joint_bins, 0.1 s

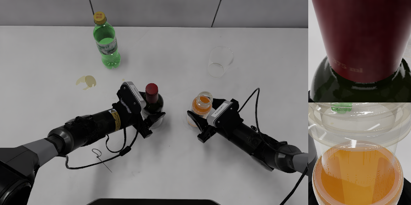R joints 12 110 -33 -38 -51 10, 365 -108 103, 64 68 -37, 73 -68 1, 53. L joints -28 109 -49 50 -34 -28, 363 16 113, 47 -73 -49, -84 -54 0, 61. Camera 92 10 858, 35 1 -94, 2 -100 0

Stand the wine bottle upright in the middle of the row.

128 128 128 129 128 127 125 128 128 128 128 128 128 144
